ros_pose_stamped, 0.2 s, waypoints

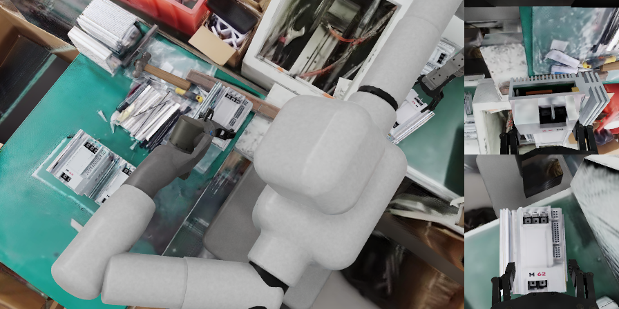R -136 -484 164, 19 53 -83, 94 -34 -1, 71. L 286 -57 312, 1 -44 -90, 100 3 0, 67. Camera 71 205 1414, 13 -19 -97, -84 -55 0
right_pose: {position: {x: -0.1362, y: -0.4842, z: 0.1637}, orientation: {x: -0.784, y: -0.548, z: -0.238, w: 0.170}}
right_gripper: {position: 0.0714}
left_pose: {position: {x: 0.2856, y: -0.0571, z: 0.3120}, orientation: {x: 0.679, y: 0.699, z: -0.159, w: 0.161}}
left_gripper: {position: 0.0669}

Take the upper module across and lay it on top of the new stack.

right_pose: {position: {x: -0.1364, y: -0.4841, z: 0.1638}, orientation: {x: -0.784, y: -0.547, z: -0.237, w: 0.171}}
right_gripper: {position: 0.0724}
left_pose: {position: {x: 0.2834, y: -0.0588, z: 0.3118}, orientation: {x: 0.678, y: 0.699, z: -0.163, w: 0.162}}
left_gripper: {position: 0.0263}
